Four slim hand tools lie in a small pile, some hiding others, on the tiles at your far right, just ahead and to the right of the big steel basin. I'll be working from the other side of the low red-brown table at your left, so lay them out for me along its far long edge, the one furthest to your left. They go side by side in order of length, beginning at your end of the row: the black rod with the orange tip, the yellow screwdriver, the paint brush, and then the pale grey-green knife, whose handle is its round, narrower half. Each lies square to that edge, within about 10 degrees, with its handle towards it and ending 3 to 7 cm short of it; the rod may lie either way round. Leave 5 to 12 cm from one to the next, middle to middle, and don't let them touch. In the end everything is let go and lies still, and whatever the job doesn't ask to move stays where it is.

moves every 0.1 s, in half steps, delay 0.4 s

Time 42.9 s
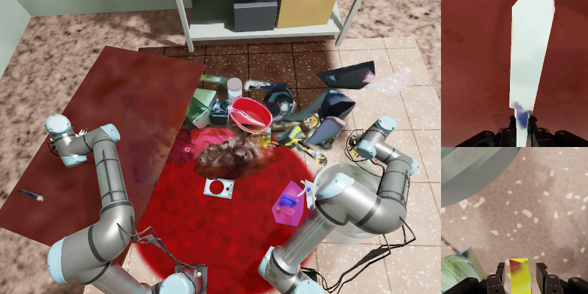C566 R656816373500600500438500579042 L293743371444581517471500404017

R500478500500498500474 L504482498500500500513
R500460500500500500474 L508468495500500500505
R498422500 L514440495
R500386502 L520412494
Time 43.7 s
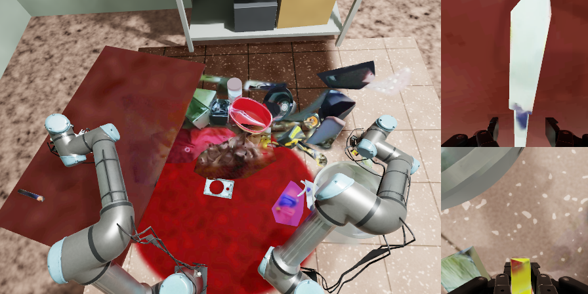C566 R656813373500600499438501578026 L294742370445582516471500404062

R389306486500466500490 L646390471502526500500
R376314483500444500490 L668416467500538500500
R372334484502422500490 L684442466500556500500
R374354483502408500490 L694460467500568500500
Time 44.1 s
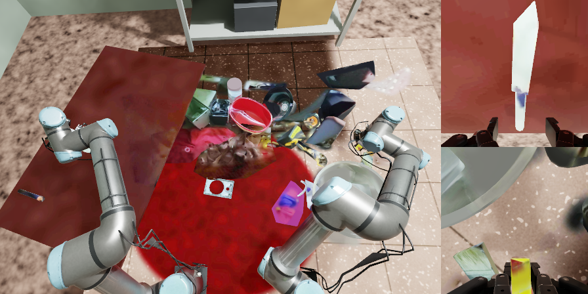C566 R652794373500600499438501578026 L300729369445582517470500405062

R372374484502400500490 L700470467500576500500
R370392482500396500490 L702476467502582500500
R366406482500394500490 L704478466502584500500
R364414480500392500490 L704480464502586500500
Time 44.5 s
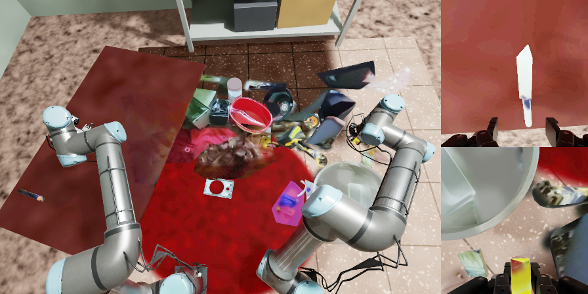C566 R638773372500600499423501564026 L319718366449582525457500410062

R360424481500392500490 L704480464502586502500
R358430479500392500490 L704480464502586502500
R354438479500392500490 L704480464502586502500
R352442479500392500490 L704480464502586500500
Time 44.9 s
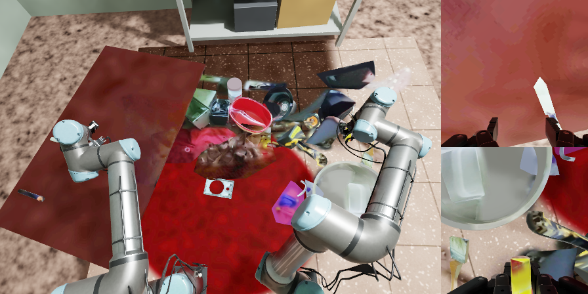C566 R623760370500600499404500527026 L343715362460582540430500429062

R350448477500392502490 L706480464500586500500
R350454477500392502490 L706480462500586500500
R348458477500392502490 L706480462500586500500
R346462478500392500490 L706482460500586500500
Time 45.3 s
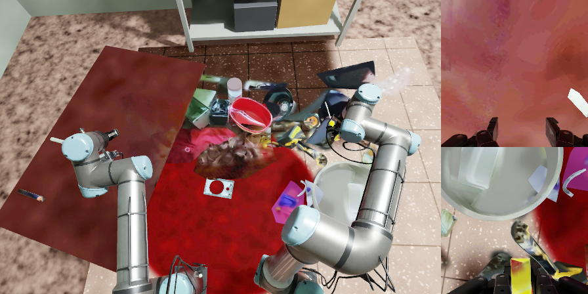C566 R606751368500600499402500482026 L368713358476582552409500458062

R346464478500392500490 L706482460502586500500
R346464478500392500490 L704482460502586500500
R346464478500390500490 L704482460502586500500
R346464478500390500490 L703480458500586500500
